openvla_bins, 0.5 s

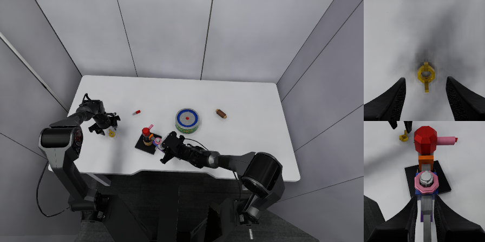R -84 112 882, -65 -9 75, 58 -69 43, 18. L -365 47 985, -3 49 87, 88 -41 26, 49. Camera 936, 2 -49 -87

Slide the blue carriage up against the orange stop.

124 126 129 127 129 128 45 128 128 128 128 128 128 126
